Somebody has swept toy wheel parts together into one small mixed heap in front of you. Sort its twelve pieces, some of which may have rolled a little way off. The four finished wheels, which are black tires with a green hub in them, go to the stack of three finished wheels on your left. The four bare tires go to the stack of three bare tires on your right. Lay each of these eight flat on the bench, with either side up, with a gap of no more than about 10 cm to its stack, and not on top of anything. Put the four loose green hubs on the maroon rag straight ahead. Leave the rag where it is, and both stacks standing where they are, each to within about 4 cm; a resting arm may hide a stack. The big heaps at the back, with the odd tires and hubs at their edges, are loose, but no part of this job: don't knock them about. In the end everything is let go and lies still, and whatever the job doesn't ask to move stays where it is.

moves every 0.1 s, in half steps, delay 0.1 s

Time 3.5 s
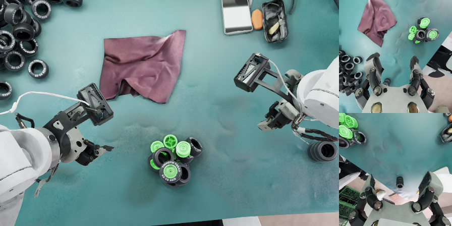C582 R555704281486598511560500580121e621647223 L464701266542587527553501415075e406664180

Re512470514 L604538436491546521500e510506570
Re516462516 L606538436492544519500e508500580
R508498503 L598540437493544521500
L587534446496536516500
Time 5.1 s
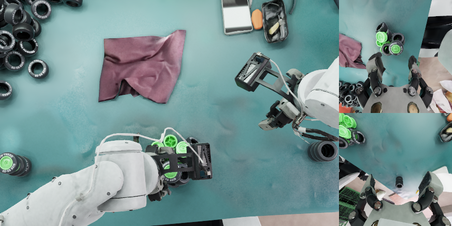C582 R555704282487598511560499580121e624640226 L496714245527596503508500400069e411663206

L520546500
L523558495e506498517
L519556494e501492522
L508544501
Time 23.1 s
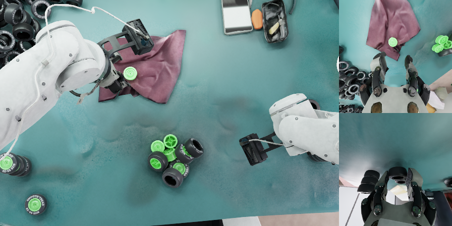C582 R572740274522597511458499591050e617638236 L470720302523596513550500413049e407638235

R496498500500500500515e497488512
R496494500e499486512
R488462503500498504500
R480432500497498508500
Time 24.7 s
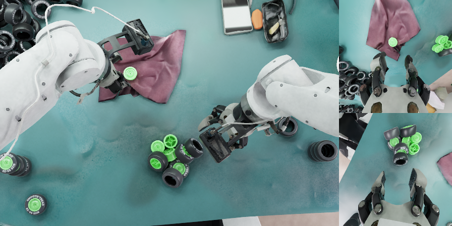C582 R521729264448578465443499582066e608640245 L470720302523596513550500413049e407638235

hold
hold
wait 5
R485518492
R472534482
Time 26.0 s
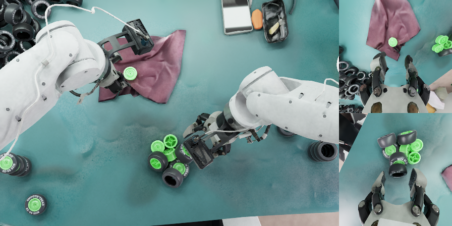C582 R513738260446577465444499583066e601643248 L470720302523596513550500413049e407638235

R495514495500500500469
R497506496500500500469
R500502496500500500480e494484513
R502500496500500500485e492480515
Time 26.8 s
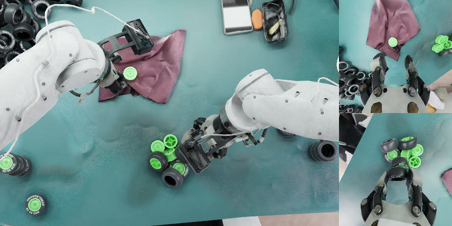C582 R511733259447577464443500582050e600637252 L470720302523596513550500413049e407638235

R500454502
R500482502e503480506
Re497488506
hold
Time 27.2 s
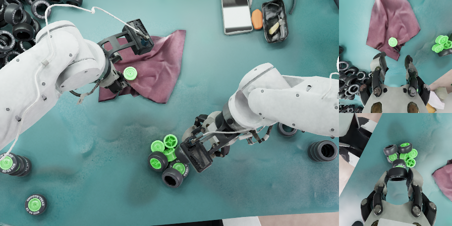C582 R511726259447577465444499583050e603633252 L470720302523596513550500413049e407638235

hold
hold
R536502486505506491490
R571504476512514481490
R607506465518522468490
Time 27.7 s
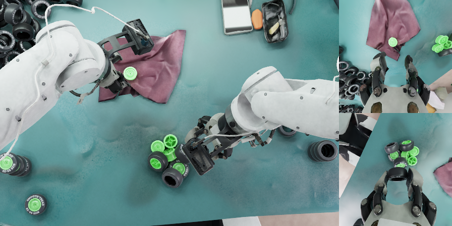C582 R516726258450581469446499584050e606631250 L470720302523596513550500413049e407638235

R618504458521526460490
R619502452519526458490
R616502454517526456490
R614502453513526455490 L525506473495498507500
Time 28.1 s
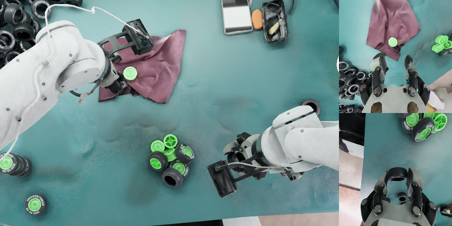C582 R539728251472595490462498593050e620625240 L470720302523596513550500413049e408638235

R612502453511526455490 L551510446492498515500
R616508454510526453490e523512460 L585514416487500521509
R619514450508526453490e516518466 L592516402483498526509
R596544457505524460490 L599516397481496528513
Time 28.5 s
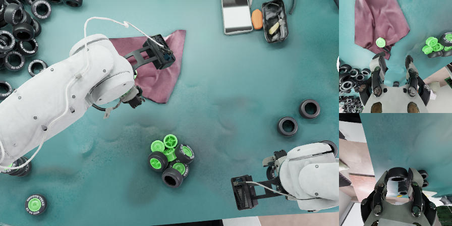C582 R563729243505600502480499598050e625626233 L480721291510599507553500415054e415641238

R575570463502520466490 L597516401480496530509
R543568479500510480490 L592516402480496530508e614500536
R516554488499502492490 L592516402482496528500e624474539
R502530498500500498517 L574514420487498527500
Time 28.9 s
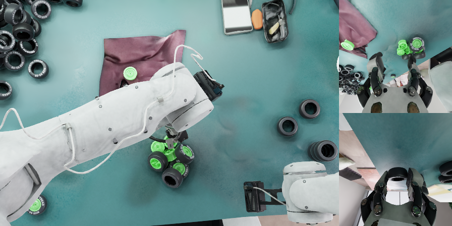C582 R575740238524597503492499600050e623632234 L500724269490599491556498417066e435643244

R502512498500500500517 L560512437491500523500
R502502498500500500513 L530508469495500511500
L507502495
R504500498 L493502507
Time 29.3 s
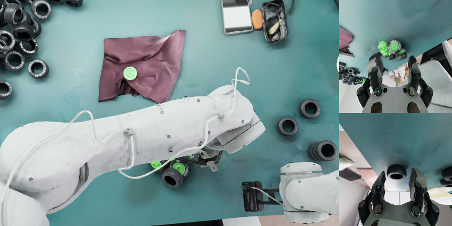C582 R575742238524597503492499600065e622633235 L511726258479597485556499417067e452639247

R504500498 L496502503
L496502503
L496502502
L498500502
hold
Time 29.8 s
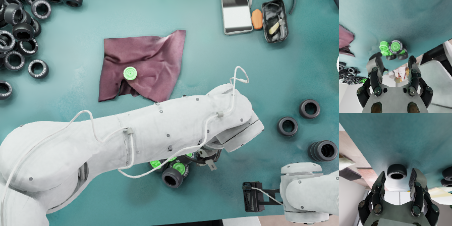C582 R576742237524597503492499600065e622632234 L510726258479597485556500417067e452640247

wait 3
R500468500500500502500 L497526496
R500436500500500504500 L493550493
R496426503499500526500 L490562487
R491430505498500546500 L492560487e515506494
R501430506498504550500 L491546489e514496500
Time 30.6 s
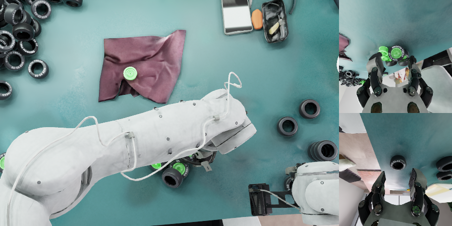C582 R575731237512599501490500600065e629625225 L509735257480597485557499418067e453642245

R502432504498504548500 L488530499
R503458508501504526500 L496516500502500502468
R505484509501504506500 L500510496502500500468
R498496504 L499504492500500500477
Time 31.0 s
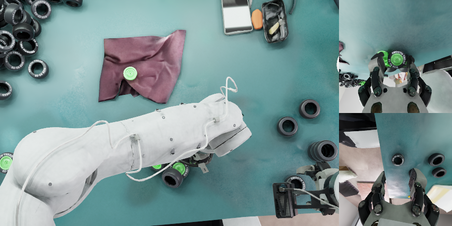C582 R575722237486599500492499600065e638615203 L508740257479597486557501418054e455641246

L495502493498500502486e505482511
L495474493498500502486e497464522
L494446497500502502486
L500428502
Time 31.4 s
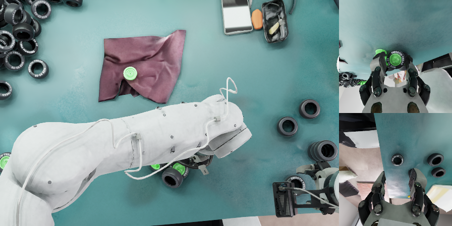C582 R575721237486599500492499600065e638615203 L507737256479596485557500418050e454638248

L504424502
L504454502e494460517
L504482502e503476510
L498498504
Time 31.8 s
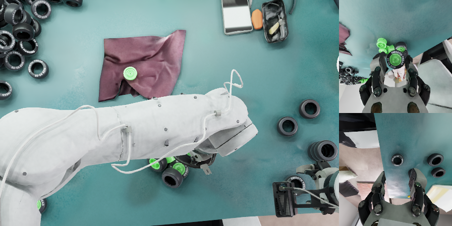C582 R575721237486599500492499600065e638615203 L507726256479597485557499418050e451631252

hold
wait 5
L466494494507496491490
L433488488514494484490
L395488483519490474490
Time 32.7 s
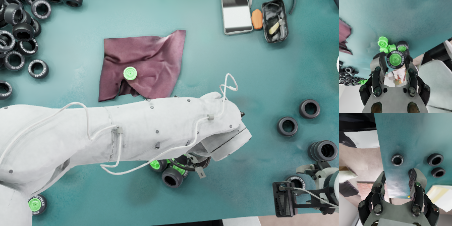C582 R575721237486599500492499600065e638615203 L503725256483598489558501419050e443629251

L382492476524488467490
R468504512500494498500 L367498470526484465490
R435506524500488496500 L369498466527484463490
R401508538502480496500 L367500464528484465490
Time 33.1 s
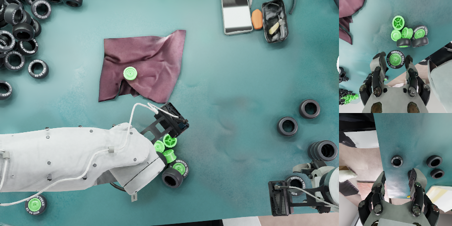C582 R571722239487599499490500600065e636617210 L481724254507599509566502425050e407624240

R388512543502478496500 L367500464530482465490
R380512546500474496494 L368500462530482465490e383458302
R380512544501474494494 L361502463530480467490e419450305
R379512548505474495491e393554602 L361518463530480471490
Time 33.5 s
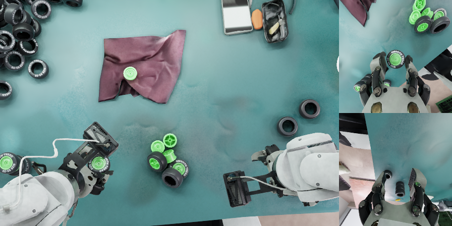C582 R549724247491600498475500597062e623624236 L456723251531588535573501432049e379617208

R378514546505474495494e387554581 L361532465529482475490
R376514541502474496493 L393568469524484481490
R376512541503474494500 L422594478520486484490
R380512544503476494500 L466586482509496493490
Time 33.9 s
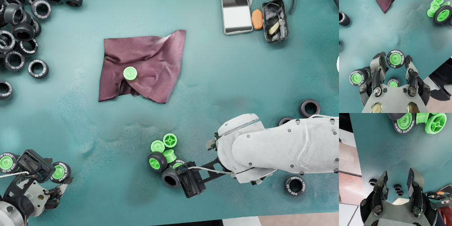C582 R526726256496600499457499590053e600633253 L434730247541571557581501441049e375614191

R378512544502478496500 L484568486
R394512540502482496500 L498532496500500500518
R409510533502486496500 L498512498500500500518e503510494
R449506518502494498500 L496502500500498500514e499502490
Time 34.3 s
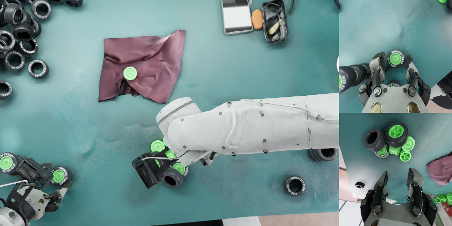C582 R504728264499600500444500583052e578636261 L431740245542569559581500442058e377622197

R481502506 L496500502
L496500500
L496500502
hold
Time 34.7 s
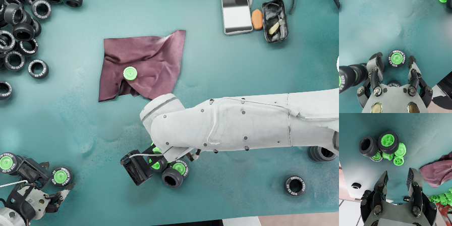C582 R499728266500600501443499582052e571636261 L431741245542569559582500442066e377622195

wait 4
R496524500500488500500 L500466500498502502500
R492548499500476500500 L500434500496504503500
R497558496498480498500 L502422502482512514500
R498556498498490498500 L504428502469520524500
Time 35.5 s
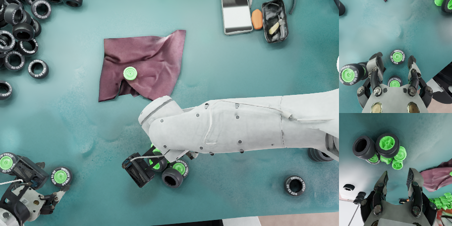C582 R498734266499600501435499576052e569638260 L430734243540574554580500440066e375616191

R500544498 L506422515470522529500
R502532496 L506422517472522529500
R502516498500498500467 L508450515486512514500
R502508498500498500467 L508476515
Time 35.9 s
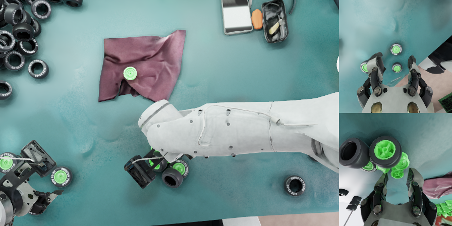C582 R498742266500600501433499574046e566642259 L430722243530590530571500430066e374606184

R500502498500500500478
R502500498500500500487
R502472498500500500487
R502444498500500500487
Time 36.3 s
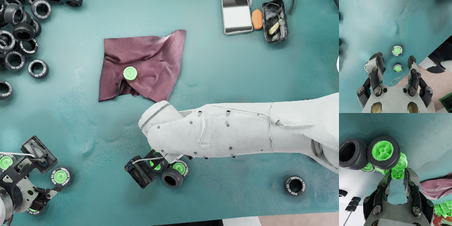C582 R498742265500600501433499574033e567641259 L430720244530590530571500429066e374606183

R497426506
R499424508
R499452508
R499482508
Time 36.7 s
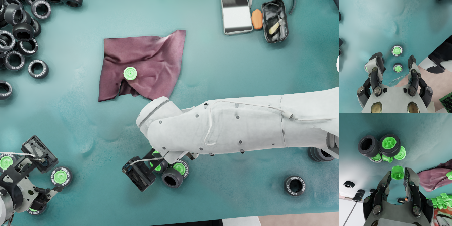C582 R498729265499600500432499574033e570636261 L430720244530590530571500429066e374606183

R502498502
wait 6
R494496534496518503490
R486492565491536509490
R484492585492550515490
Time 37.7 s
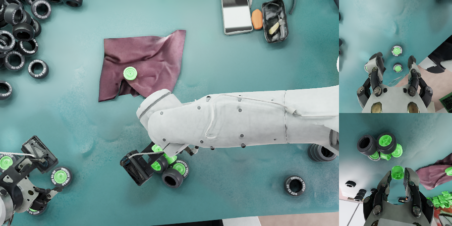C582 R497728269498600498439500579033e570635262 L430720244530590530571500429066e374606183

R484492583492554517490
R487494577492554517490
R483494574494554517490
R485496573496554518490
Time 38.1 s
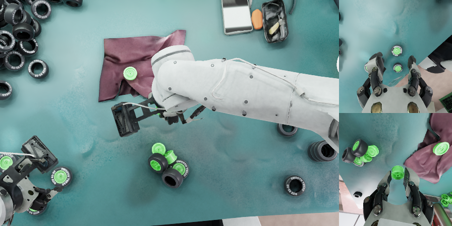C582 R494726285485599496472499596033e571637261 L430720244530590530571500429066e374606183

R485496573498552518490e503526488
R487504575500552518490e500530486
R485512575500554520490
R486536565502550518490
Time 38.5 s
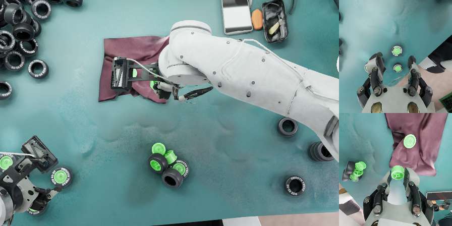C582 R491725301472596504510499599033e571641259 L430720244530590530571500429066e374606183

R483558554504546517490
R491564525501524508490
R498554502498506502490
R497528496500500500518
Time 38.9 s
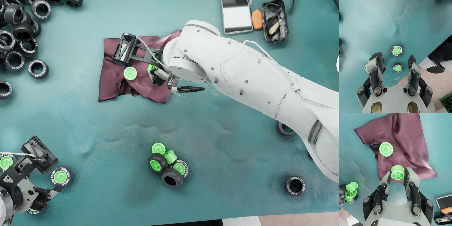C582 R489735310465593514535499594033e567646256 L430720244530590530571500429066e374606183

R498510496500500500518
R496498498500498500514
R496494498
R497460488498494498500
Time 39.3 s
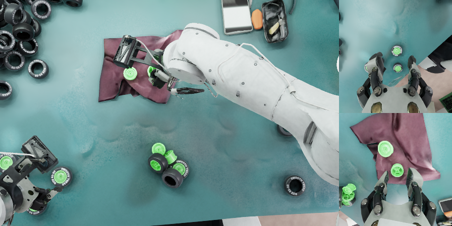C582 R489737310466593514535499594049e567647256 L430720244530590530571500429066e374606183

R501426476498490496500
R505430444499470490500
R509454410496452481500e526490503
R511484397497446475505e508500499
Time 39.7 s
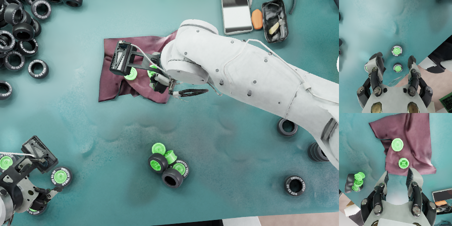C582 R490726301471595507521499598049e572643258 L430720244530590530571500429066e374606183

R508496402499448476505
R510504402501444474506
R507500406503444474500
R507500406507444477505
